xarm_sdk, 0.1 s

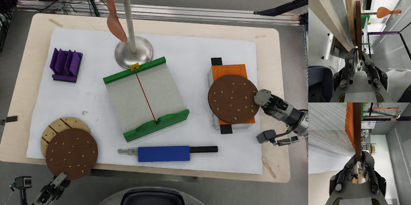R 508 -274 78, 48 88 0, 0 0 100, 9. L 209 329 19, 88 -47 0, 0 0 100, 9. Camera 192 37 906, 31 2 -95, 8 -100 0
right.set_servo_cartesian([508.0, -274.2, 77.7, 90.0, 0.1, 151.3])
right.set_gripper_position(63)
left.set_servo_cartesian([209.4, 329.2, 18.7, 89.8, 0.0, 62.0])
left.set_gripper_position(64)

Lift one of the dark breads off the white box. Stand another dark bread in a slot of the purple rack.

right.set_servo_cartesian([507.9, -273.9, 77.8, 90.1, 0.0, 151.3])
right.set_gripper_position(0)
left.set_servo_cartesian([215.7, 330.3, 29.1, 91.2, -1.2, 61.4])
left.set_gripper_position(0)
